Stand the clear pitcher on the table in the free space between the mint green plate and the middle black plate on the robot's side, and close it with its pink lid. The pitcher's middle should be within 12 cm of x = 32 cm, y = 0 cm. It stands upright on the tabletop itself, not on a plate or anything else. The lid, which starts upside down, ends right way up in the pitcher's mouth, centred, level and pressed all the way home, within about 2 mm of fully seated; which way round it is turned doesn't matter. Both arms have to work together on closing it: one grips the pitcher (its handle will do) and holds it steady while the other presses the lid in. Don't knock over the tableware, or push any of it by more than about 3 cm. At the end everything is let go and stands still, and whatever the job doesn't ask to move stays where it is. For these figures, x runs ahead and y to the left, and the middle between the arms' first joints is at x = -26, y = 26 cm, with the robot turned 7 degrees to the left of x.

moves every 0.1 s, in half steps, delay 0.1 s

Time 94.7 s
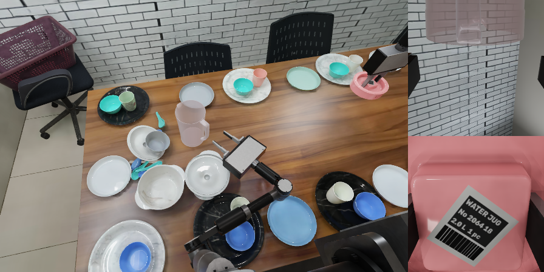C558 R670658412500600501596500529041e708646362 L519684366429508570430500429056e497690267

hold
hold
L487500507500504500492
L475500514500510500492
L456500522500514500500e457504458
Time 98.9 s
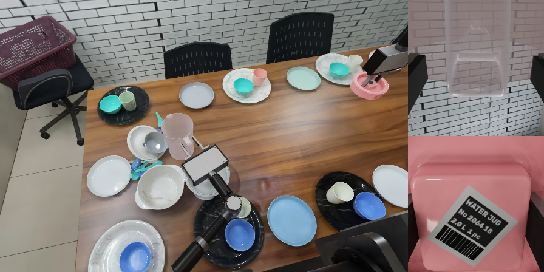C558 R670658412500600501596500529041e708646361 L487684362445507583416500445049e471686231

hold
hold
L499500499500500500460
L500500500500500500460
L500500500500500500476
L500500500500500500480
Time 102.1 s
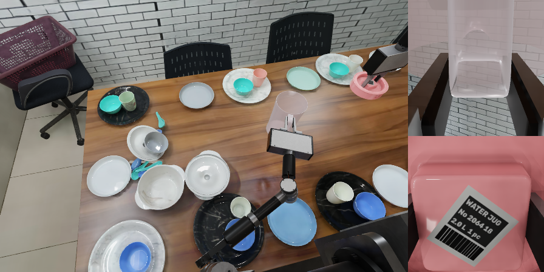C558 R670658412500600501596500529041e702648360 L601675384532507594405500532021e510694259

L610498510499524499490
L610498510500524500490
R482506493 L609496511501524501490e549488536
R466512486e464514488 L603496511500524500490e553488532
R447520479e450520482 L588498510500518497490
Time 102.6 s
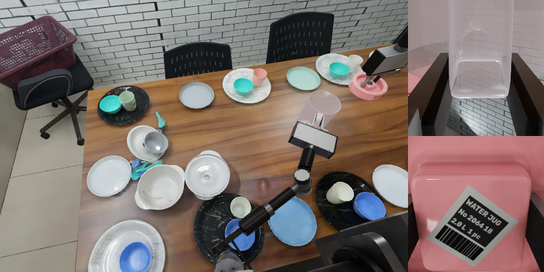C558 R667660411501600501596499529041e699649359 L627676385551508586414501551021e521692266

R435524475 L571502510501514499490
R432526473 L551518508500508500490
R433528471 L535530507
R449536478 L521528504e542504471
R464542485 L510526501e531506471
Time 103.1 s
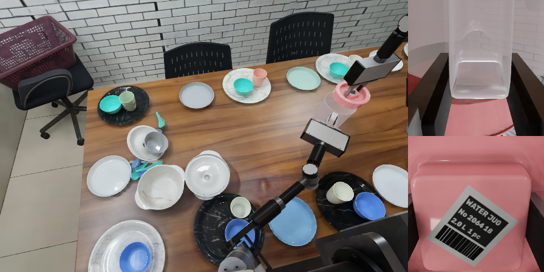C558 R651667404500600501596500530041e689655354 L640681387557507582418500557021e530690268

R483542492 L501520501
R493538496 L499518501
R499520496 L500510500
R500506497e491506492 L500504500
Re490502496
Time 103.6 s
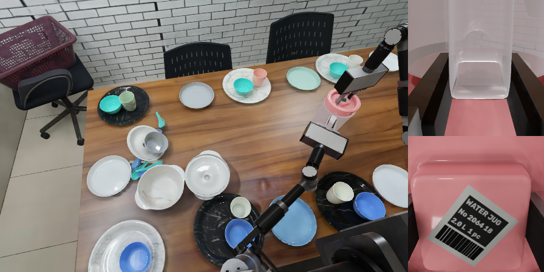C558 R649674403500600501596499529041e687659350 L640684388556508582417500556021e534691264

hold
hold
hold
R506508503
R511516503
R507518501
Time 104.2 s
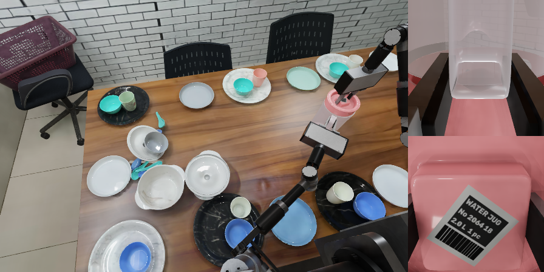C558 R649675403500600501596500529041e687660349 L640684388556507582417500556021e534691264

R503518500
R500522500
R500524500
R501524499
R501522499
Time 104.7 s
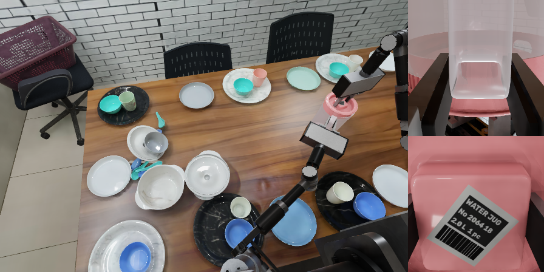C558 R650681403500600501596500529041e688663347 L640684388556508582417500556021e534691264

R501518499
R500512500
R500510500
R501510499e490506490
R500510500e490506490
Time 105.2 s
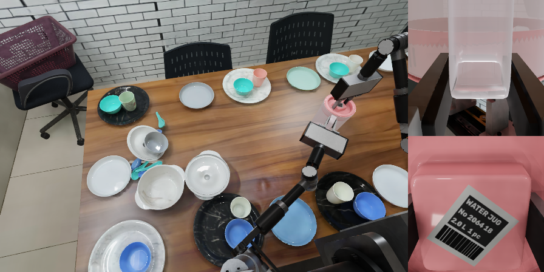C558 R650683404500600501596500529041e688664346 L640684388556508582417500556021e534691264

R499510499
R501506499
R501504499
R500504500
R500504500
R501504499
R500504500
R500504500
R499504499
R500504500
R501504499
R501504499
R500504500
R500504500
R500500500
R501496499
R501496499499500501514
R500498500
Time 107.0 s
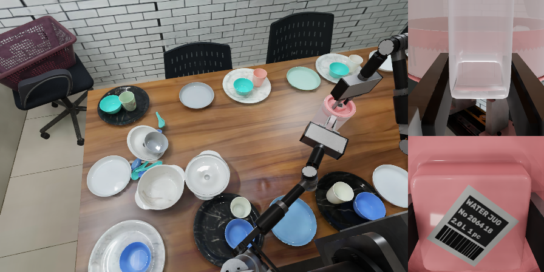C558 R650684403499600501596501529052e687665345 L640684388556508582417500556021e534691264

R500500500500500500506 L500500500500502500527
L500500500500502500527
L500498500500500500516
hold
hold
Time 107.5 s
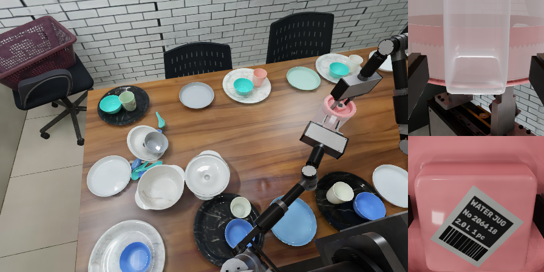C558 R650684403499600501596501529055e687663346 L640683388557507582418501557047e533691263

hold
R500478500 L491500489
R500456500 L484498476
R499430501 L474498461
R499414501 L467498448
R499426504 L464500445
R499446504 L465498447
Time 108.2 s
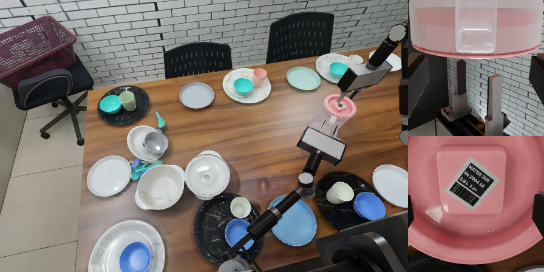C558 R650668404500600501596500529055e685657351 L633682378557507582418501557047e526694258

R499472501 L473500459e482512452
R499492501 L481500471e497510455
Re490500496 L490502485
Re489502494 L499500496
hold
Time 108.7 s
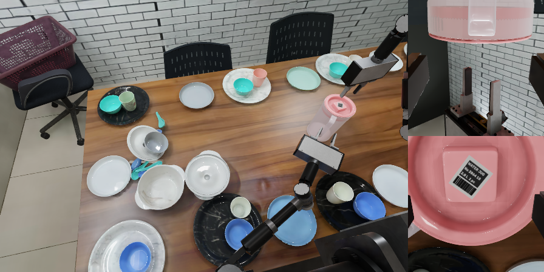C558 R650664404500600501596500529055e684654353 L629682371557507582418501557047e522696251

hold
hold
hold
hold
hold
hold
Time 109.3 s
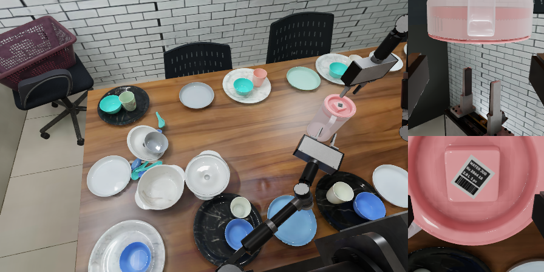C558 R650664404500600501596500529055e683654352 L629682371557507582418501557047e522696251

hold
hold
hold
hold
hold
